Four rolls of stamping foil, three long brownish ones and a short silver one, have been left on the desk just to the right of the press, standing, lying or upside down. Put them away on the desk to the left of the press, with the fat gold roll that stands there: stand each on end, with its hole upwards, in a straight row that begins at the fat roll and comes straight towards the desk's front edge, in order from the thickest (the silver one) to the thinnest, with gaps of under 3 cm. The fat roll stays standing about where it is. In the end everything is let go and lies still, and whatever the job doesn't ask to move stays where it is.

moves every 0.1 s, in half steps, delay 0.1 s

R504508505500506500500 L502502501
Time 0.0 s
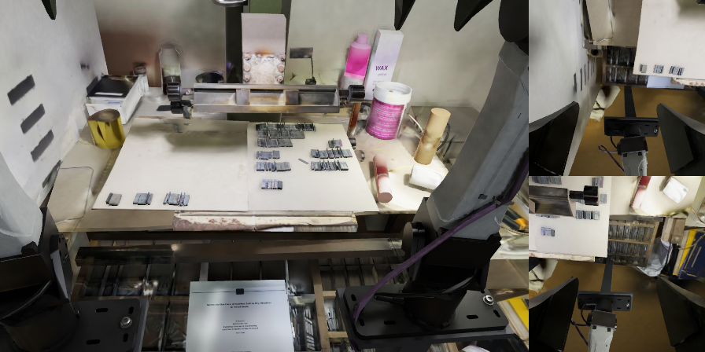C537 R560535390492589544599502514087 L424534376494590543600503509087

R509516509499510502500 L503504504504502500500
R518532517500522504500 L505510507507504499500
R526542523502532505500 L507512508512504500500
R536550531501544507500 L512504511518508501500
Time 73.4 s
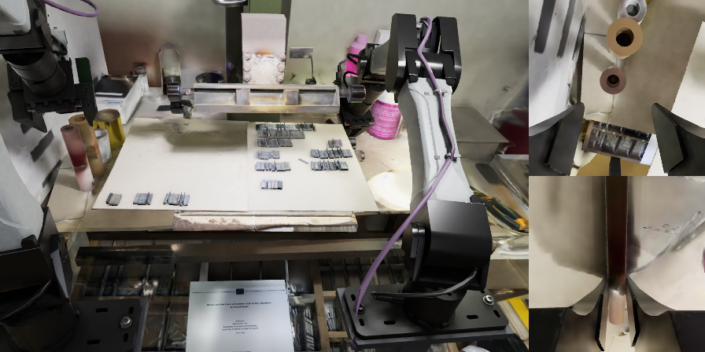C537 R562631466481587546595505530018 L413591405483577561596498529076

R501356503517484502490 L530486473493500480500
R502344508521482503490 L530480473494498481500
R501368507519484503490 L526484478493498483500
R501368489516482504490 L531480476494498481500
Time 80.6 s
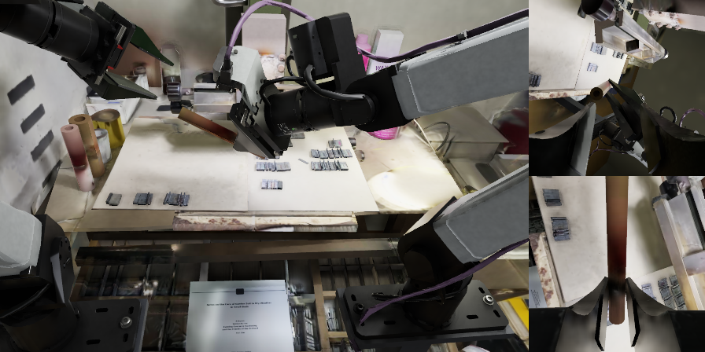C537 R492579377421545542523458588018 L466556380556558559550419532050

R487448511516498513490 L505510491495500497500
R488452509514498512490 L504506493
R492458507510498510490 L503502495
R493464505510500507490 L502502496
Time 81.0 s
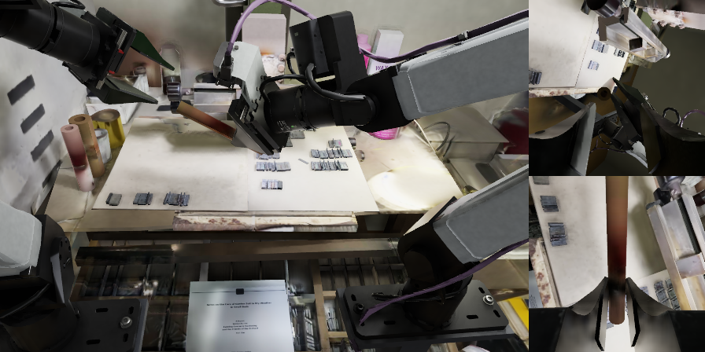C537 R491576378420542543524457587018 L466557379557559558549419534050

R494474506506500506490
R495482504
R496488503
R498490504
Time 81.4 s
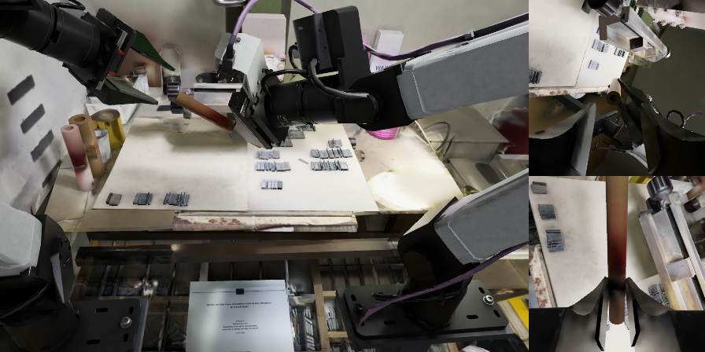C537 R491573378419538544525455586018 L466557379557559558549420534050

R499496502
hold
hold
hold
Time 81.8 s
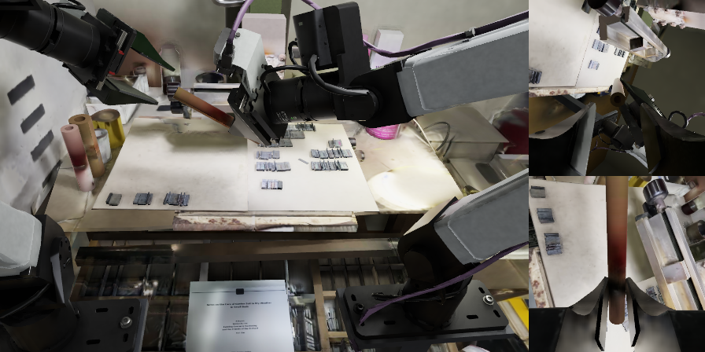C537 R490572378419537545526454585018 L466557379557559558549420534050

hold
L514506499
L528514499
L538520502
L536520513505496503500
L532520520507494504500
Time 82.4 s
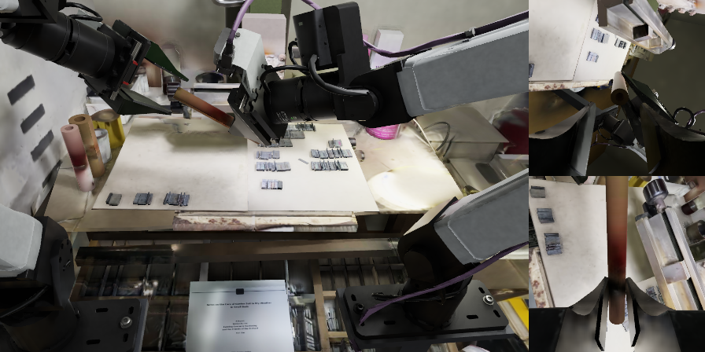C537 R490572378419537545526454585018 L472560376560559553549420534050

L531518523509492505500
L522512526510490503500
L518508526510488503500
L504500525510488503500
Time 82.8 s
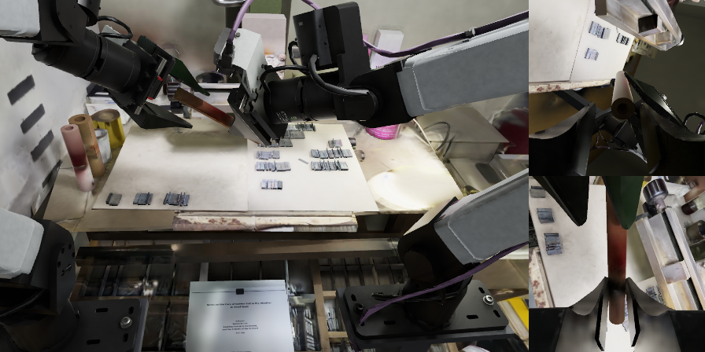C537 R490572378419537545526454585018 L479565376561560552550420534050

L497494526510488503500
L491490525510490503500
L491492520507492504500
L491494516507494504500
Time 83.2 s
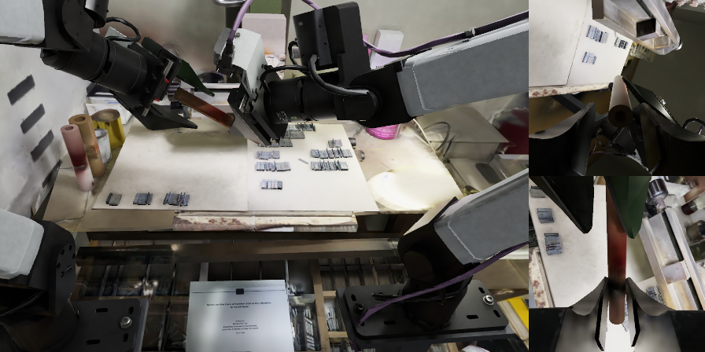C537 R490572378419537545526454585018 L480565377560559554549420534050

L491494516507494504500
L494494515505496503500
L494494511504496502500
L496494507504498502460
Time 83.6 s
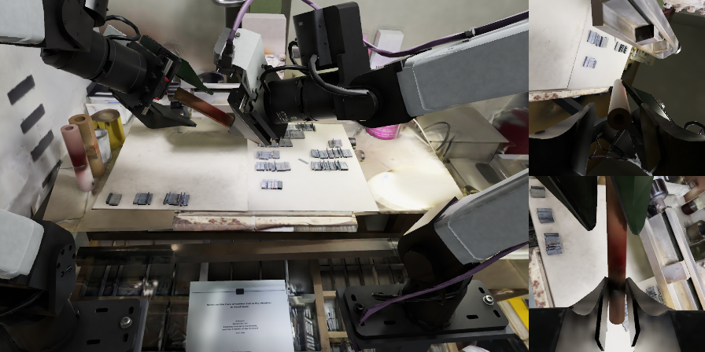C537 R490572378419537545526454585018 L480565378558559556549420534050

L497496505503498499460
L500494504503500499468
L498496504502500501483
L499496502502500501483
